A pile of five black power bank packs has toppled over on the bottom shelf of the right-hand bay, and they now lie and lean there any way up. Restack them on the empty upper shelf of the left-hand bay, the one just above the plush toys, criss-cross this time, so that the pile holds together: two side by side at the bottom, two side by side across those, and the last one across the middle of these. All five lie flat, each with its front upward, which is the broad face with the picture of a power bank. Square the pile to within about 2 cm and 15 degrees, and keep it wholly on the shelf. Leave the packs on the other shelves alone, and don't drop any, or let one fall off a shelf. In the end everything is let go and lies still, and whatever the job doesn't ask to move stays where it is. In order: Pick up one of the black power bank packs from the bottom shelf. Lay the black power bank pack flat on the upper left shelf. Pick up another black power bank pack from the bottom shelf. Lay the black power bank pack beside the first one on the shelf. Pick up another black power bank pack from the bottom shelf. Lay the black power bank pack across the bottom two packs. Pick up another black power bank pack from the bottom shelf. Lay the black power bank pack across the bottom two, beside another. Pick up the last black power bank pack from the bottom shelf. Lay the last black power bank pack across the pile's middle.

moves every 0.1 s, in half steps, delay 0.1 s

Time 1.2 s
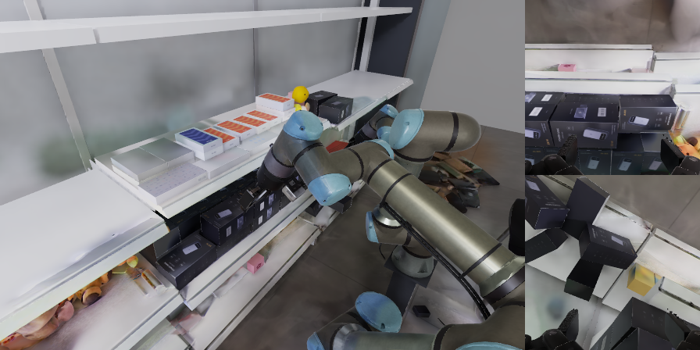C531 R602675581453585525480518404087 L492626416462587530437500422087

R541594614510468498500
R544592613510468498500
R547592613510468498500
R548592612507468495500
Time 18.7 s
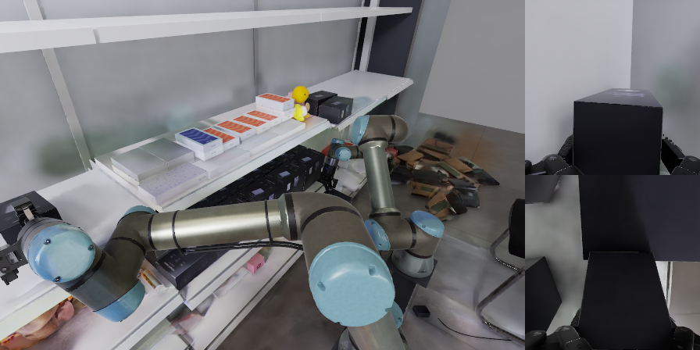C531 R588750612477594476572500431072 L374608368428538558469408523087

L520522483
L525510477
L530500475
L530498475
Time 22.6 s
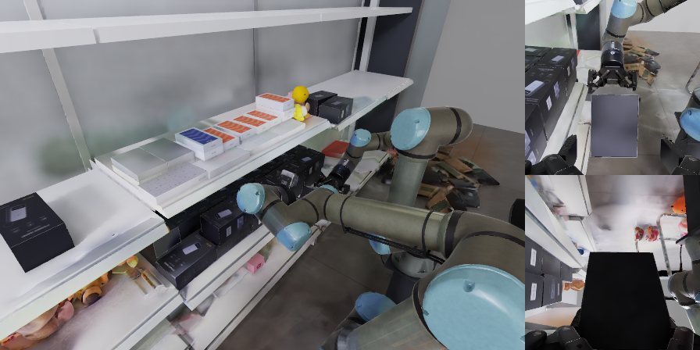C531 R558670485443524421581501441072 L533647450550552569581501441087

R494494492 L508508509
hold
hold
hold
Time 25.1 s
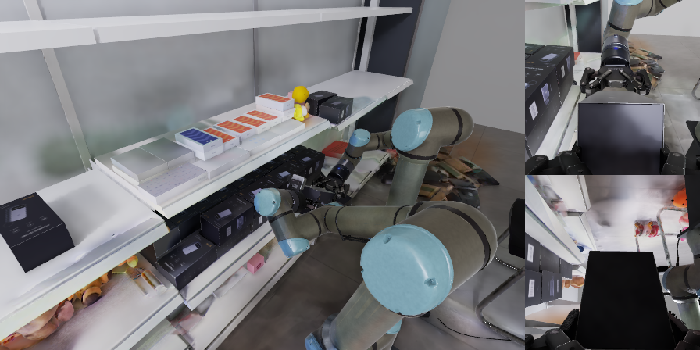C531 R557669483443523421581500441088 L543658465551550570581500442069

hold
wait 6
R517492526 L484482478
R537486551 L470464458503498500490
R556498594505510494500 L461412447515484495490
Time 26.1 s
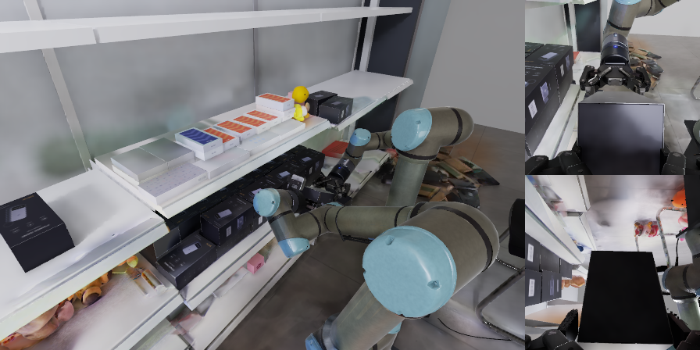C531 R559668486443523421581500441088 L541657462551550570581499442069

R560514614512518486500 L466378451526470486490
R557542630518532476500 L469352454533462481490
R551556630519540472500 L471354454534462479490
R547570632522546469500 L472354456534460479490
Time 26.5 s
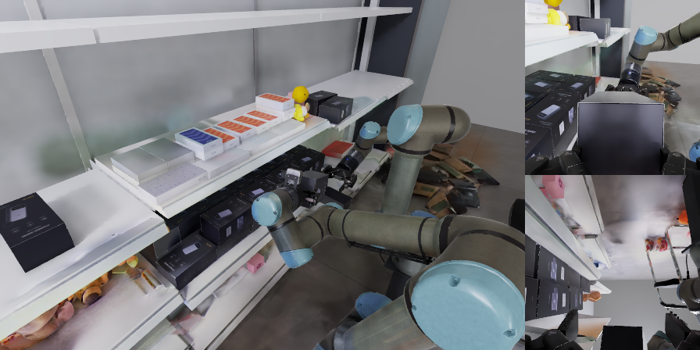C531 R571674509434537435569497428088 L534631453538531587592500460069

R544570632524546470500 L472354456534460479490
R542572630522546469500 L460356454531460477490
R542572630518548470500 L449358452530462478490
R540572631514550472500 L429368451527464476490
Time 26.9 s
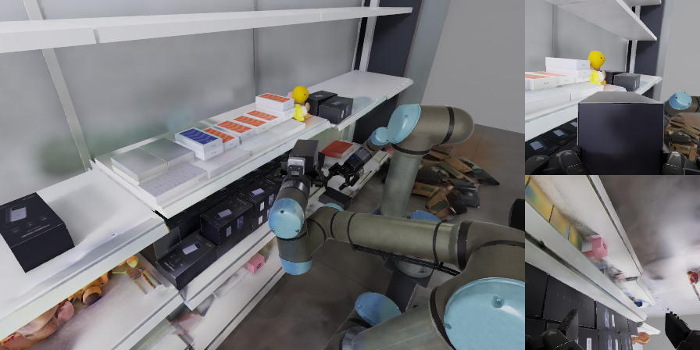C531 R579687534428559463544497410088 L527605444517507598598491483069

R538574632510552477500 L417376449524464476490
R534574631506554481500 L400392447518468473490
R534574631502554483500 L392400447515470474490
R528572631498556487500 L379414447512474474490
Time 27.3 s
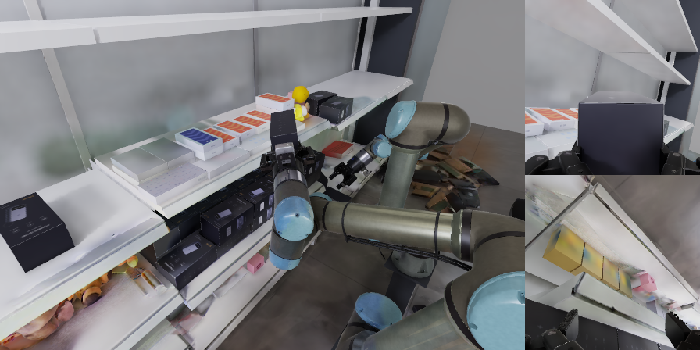C531 R586701558429570491511498401088 L510584435496493600597476502069

R528572631494558492500 L376420447510476474490
R524574633490562496500 L369432449507480474490
R524574633490562499500 L366438449507482474490
R521574633493562502500 L361448449505482473490
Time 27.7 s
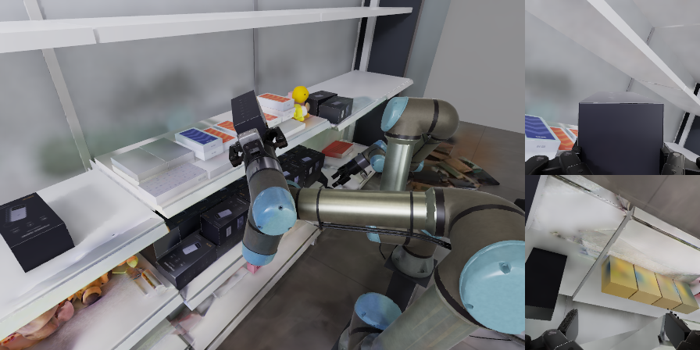C531 R591714583433573514472493404088 L487571425481490598590459513069

R520574632496562505500 L361454449502484473490
R518572628502562507500 L359462451504484471490
R518572625508560507500 L357466451504482471490
R516570621515558508500 L355474450506480466490
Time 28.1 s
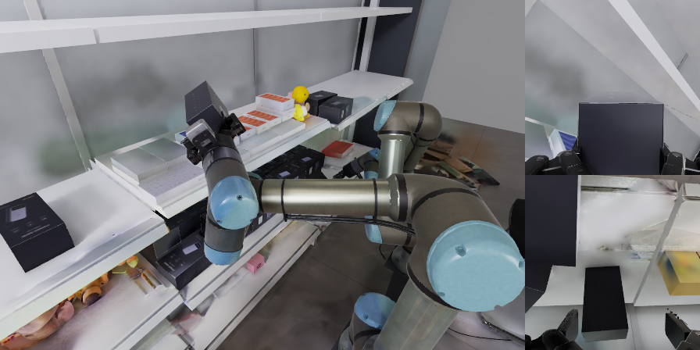C531 R594726605440571537441492420088 L464564418471492595581445520069

R515570620517558507500 L354480449503478463490
R513570615525560508500 L352496447506476457490
R513570615527560508500 L352506447507472456490
R511566608529556507500 L358528450511468448490
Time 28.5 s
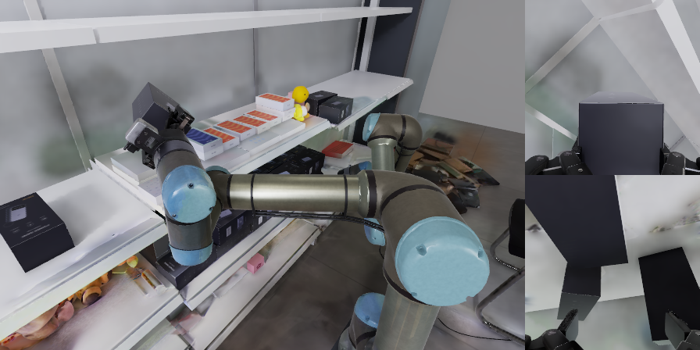C531 R598740630460560570413498451088 L433562407454499589558424529069

R511562603526552507500 L364540452511466445490
R501550578516534503500 L379562455513464442490
R494540561509518502500 L392574459513462442490
R492520530 L404586464515462444490
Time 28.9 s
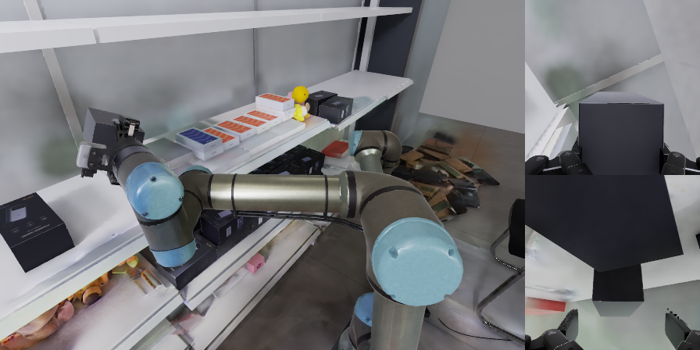C531 R599748645477550584404501473088 L413570400439510578525409532069

R497512513 L406590468512462444490
L414584470512464450490
L422578471511466454490
L451568481508478470490
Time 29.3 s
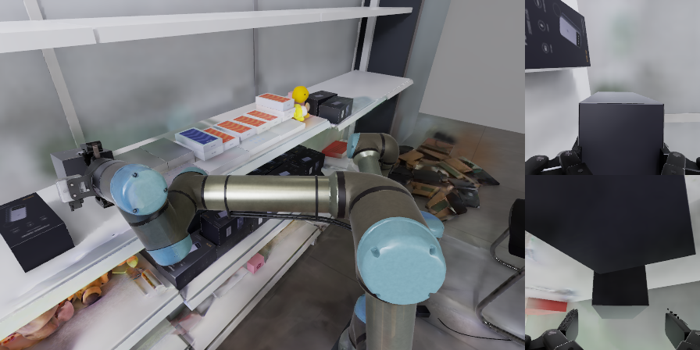C531 R599750647478549584403501474088 L394588393428530562481405524069

L472562489503488484490
L493538496501496496490
L494516498
hold
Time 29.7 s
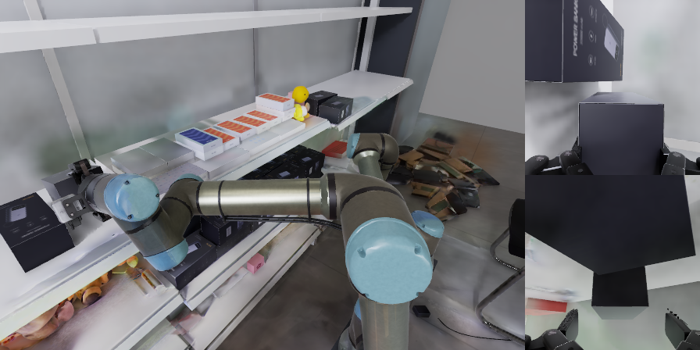C531 R598750647478549584403501474088 L391596392427534559473406520069

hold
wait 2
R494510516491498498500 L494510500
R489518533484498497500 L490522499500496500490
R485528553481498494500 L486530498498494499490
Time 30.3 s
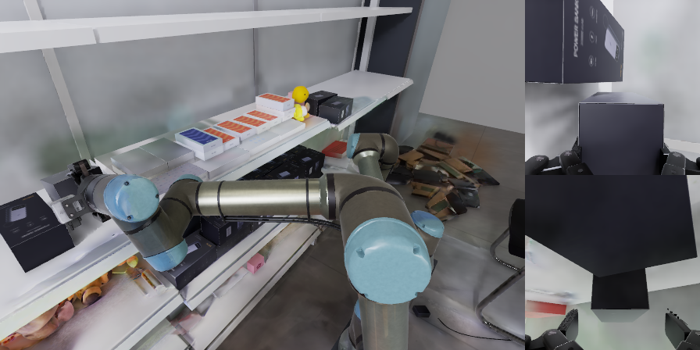C531 R598753650478554581404500474088 L390598392426534559473406520069

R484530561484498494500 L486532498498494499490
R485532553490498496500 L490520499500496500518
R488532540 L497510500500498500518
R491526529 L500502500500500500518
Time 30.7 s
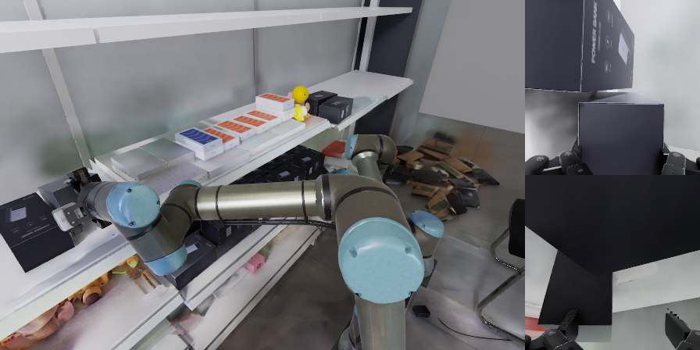C531 R595757659478560577404501473088 L388601392425534556472406520071

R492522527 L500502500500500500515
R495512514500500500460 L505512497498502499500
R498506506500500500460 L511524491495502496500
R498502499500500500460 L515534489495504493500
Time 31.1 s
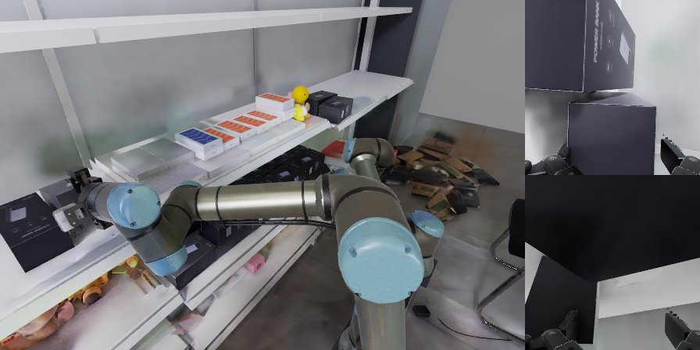C531 R594761663478560577404500473080 L388603391425535556471406521087

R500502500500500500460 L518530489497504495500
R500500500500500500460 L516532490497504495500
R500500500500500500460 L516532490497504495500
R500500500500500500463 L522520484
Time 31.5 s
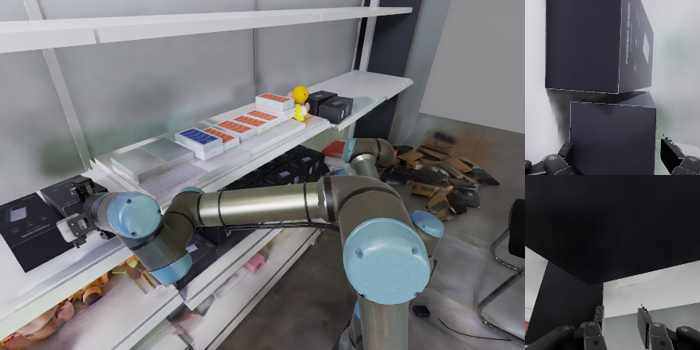C531 R594761663478560577404500473022 L391610389428540557468408524087

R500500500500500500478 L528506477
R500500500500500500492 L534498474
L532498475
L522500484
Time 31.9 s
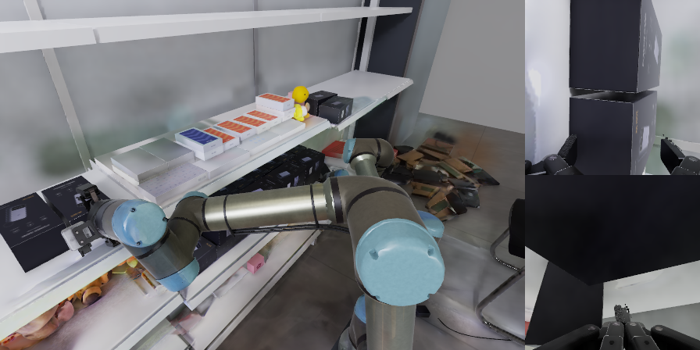C531 R594761663478560577404500473000 L397611385429541557467409524087

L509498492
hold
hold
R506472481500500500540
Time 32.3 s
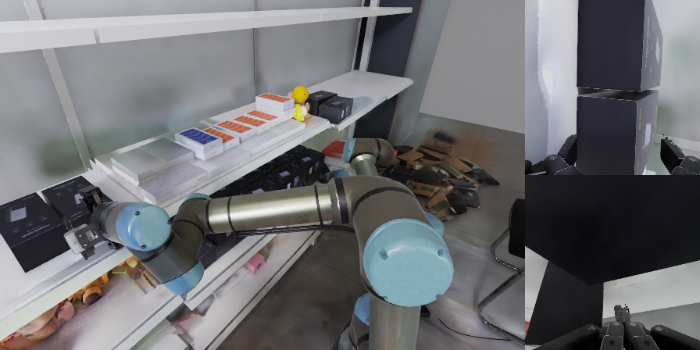C531 R594761663478560577404500473000 L398611384429541558467409524087

R512444462500500500540
R529436473493524499540
R544454499486548498540
R547476520483562498540
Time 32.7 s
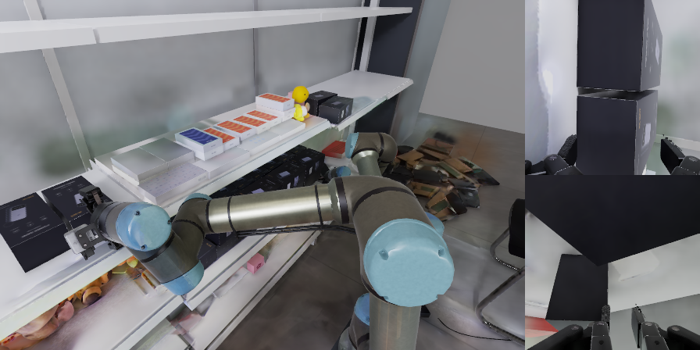C531 R599753659489564576401500486037 L398611384429540558468409524087

R543484524486558498540
R531492522489544498539
R525492517490534499526
R511494509496518499514
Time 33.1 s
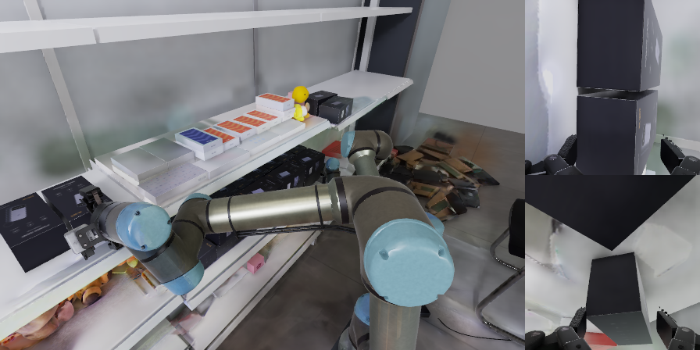C531 R605751662513570570401501517086 L398611384429540558468409524087

R505494504500508500500
hold
hold
hold
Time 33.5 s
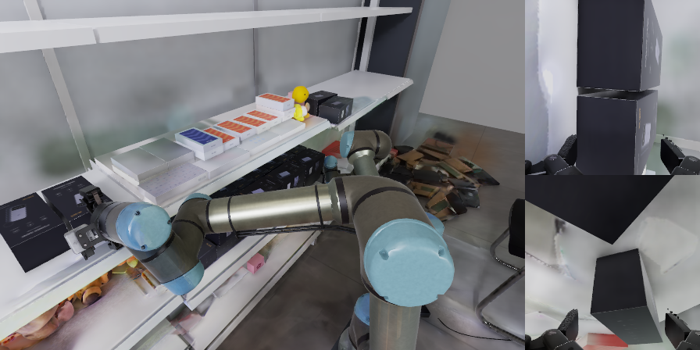C531 R606751663515570570402501520088 L398611384429540558468409524087

hold
R502512513500484500500
R503522524499470502500
R508532536499448502500
R510534538500440503500
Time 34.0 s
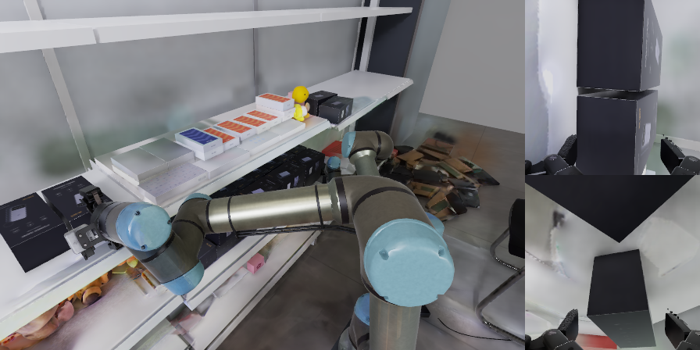C531 R606754667503570571400501504088 L398611384429540558468409524087

R506542545502456501500
R497548548502480501500
R493544542
R494536532
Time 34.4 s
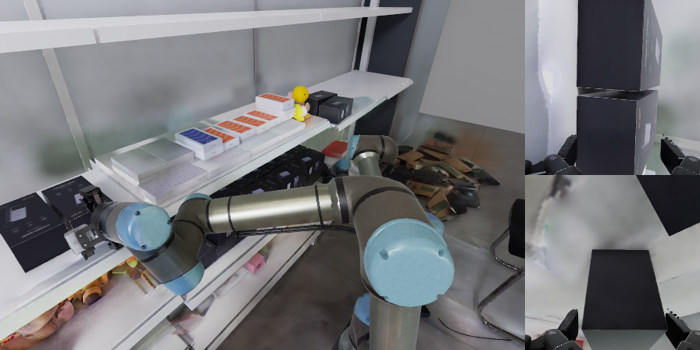C531 R607761675488570571401500484088 L398611384429540558468409524087

R497520516498500499460
R496510507498500499460
R498502499500500500460
R497500500500500500460
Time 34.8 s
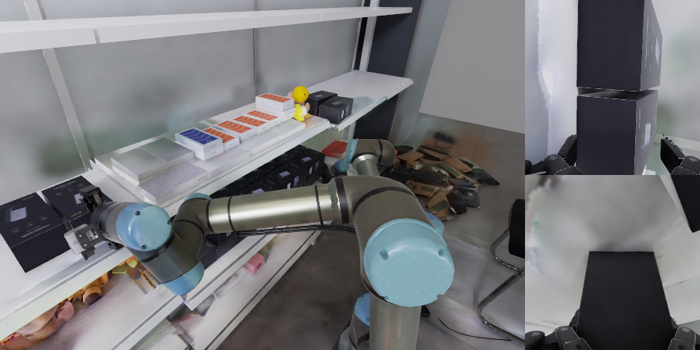C531 R606764677489570570401500484073 L398611384429540558468409524087

R498502499500500500460
R500502500500500500460
R500502500500500500460
hold
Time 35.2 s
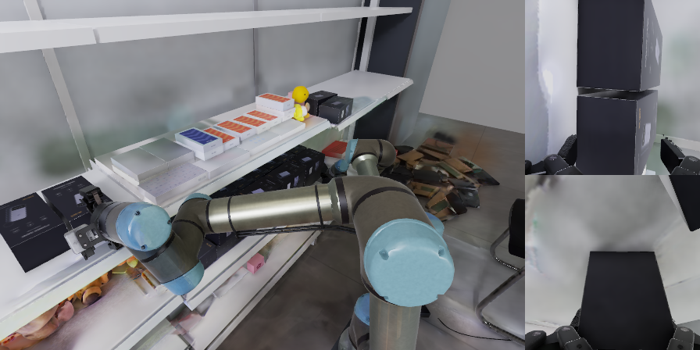C531 R606764677489570571401500484072 L398611384429540558468409524087

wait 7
R500476500 L527490484
R500452500 L553482467500502497500
R501422469492504506490 L604488479505508491500
R502410438484508512490 L632500504510514485500
R502406398474512517490 L655512527514518481500
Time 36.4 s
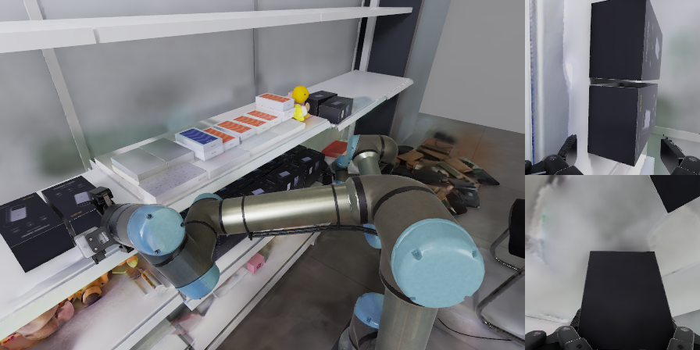C531 R606756673488572568401498485072 L410609381432542560465409524087

R504410384470514519490 L652514530516520479500
R504414371467516522490 L647522544515520476500
R506416372467516522490 L642526553512520474500
R504418371467516522490 L636534569509518471500
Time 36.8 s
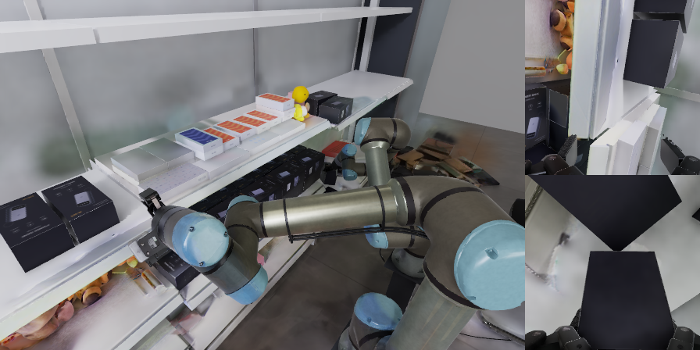C531 R607741651484583553401483496072 L438612387447544572455413520087

R503420369467514522490 L631540578506518468500
R503422367465514522490 L622548588503518466500
R503424367465514522490 L615550593502520464500
R501426365464512519490 L609554601502520464500
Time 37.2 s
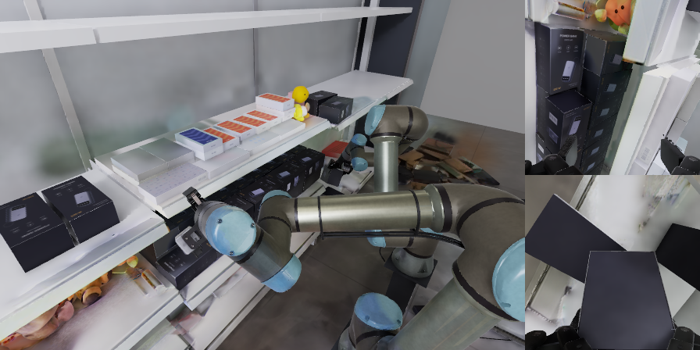C531 R607727626476590535405470511072 L462620402465550579441423523087

R501430365464512519490 L606556604500520463500
R500432364463510518490 L607554605498520466500
R501434362462510519490 L607552602498520469500
R498436360462508519490 L611548600500522473500
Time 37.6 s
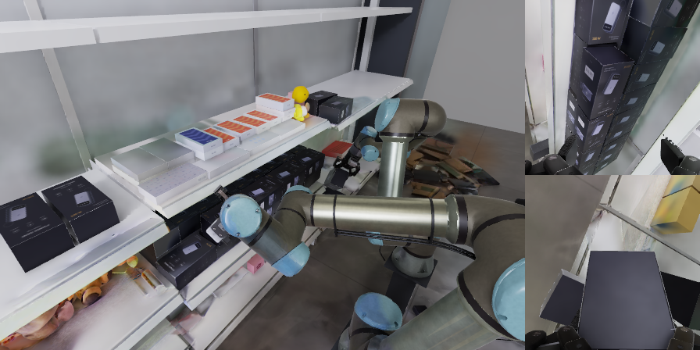C531 R607714597465593512411463528072 L485631423491556582427440533087

R498438360462506519490 L614548597501522474500
R497440359461506517490 L619542594500526479500
R498440360461504517490 L621540593500526482500
R491442359460504518490 L623536590500528484500
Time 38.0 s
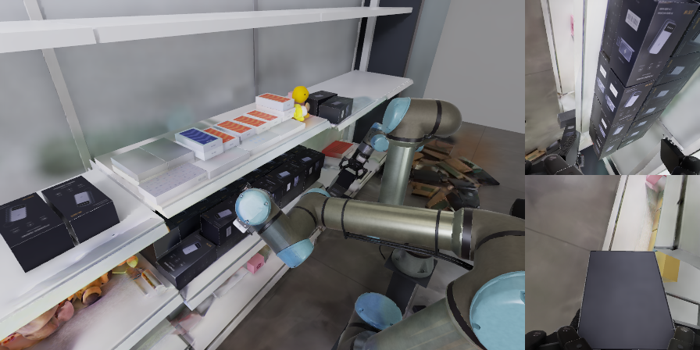C531 R607703571455588490417462541072 L507639441512556582425451545087

R484440361462502519490 L625534588502528486500
R468440363463498521490 L614532582502526489500
R459436368465496522490 L604532578504524490500
R444436373466494523490 L569534566501514493500
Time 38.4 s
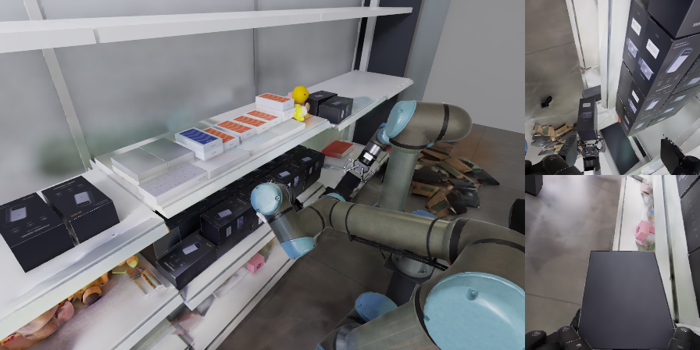C531 R603693548445578471421463549072 L526645455528553580430455555087

R437434378466494523490 L543534557500506497500
R427434383469492523490 L515522532
R420432388470492525490 L507510514
R414432392473490524490
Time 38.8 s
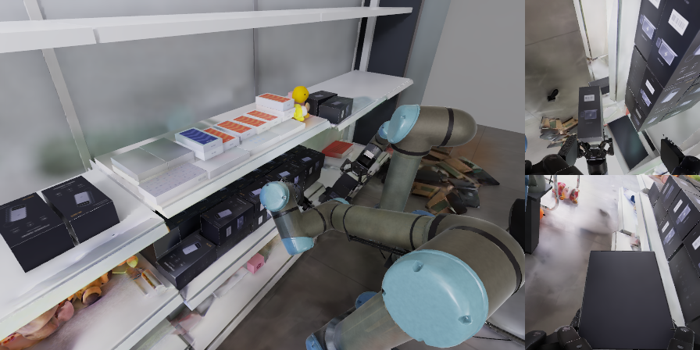C531 R589680523435558451425462555072 L534649463533553579431456558087

R408432395473490524490
R404432400475490526490
R400432404475490526490
R399434409478490526490
